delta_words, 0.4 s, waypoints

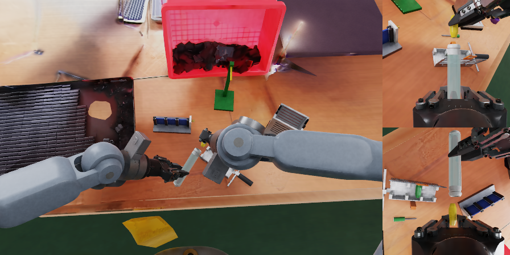R 56 756 317, -16 89 43, -86 -34 38, 15. L -14 816 234, 64 76 15, 60 -36 -72, 25. Camera 901, 1 90 43, 100 -1 0

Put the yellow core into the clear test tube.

R left 6 up 3 near 8 tipaway 2 ccw 1 close 15 L right 0 tipaway 0 close 25
